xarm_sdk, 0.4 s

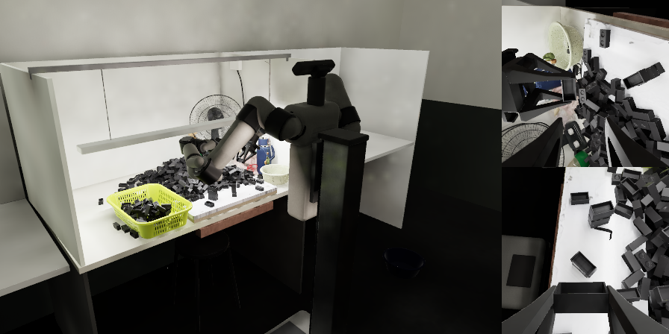R 481 -66 174, -5 64 -76, 100 8 0, 41. L 445 37 215, 12 -79 -60, -7 60 -80, 35. Camera -848 990 753, 72 -60 -34, -64 -77 0
right.set_servo_cartesian([480.5, -65.6, 174.5, 179.7, -40.1, 95.0])
right.set_gripper_position(392)
left.set_servo_cartesian([444.6, 36.9, 215.4, -127.1, 0.8, -172.0])
left.set_gripper_position(334)

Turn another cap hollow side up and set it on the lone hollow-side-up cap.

right.set_servo_cartesian([469.1, -52.5, 194.8, 179.7, -44.5, 96.3])
right.set_gripper_position(339)
left.set_servo_cartesian([444.6, 37.1, 215.6, -127.1, 0.8, -172.0])
left.set_gripper_position(347)
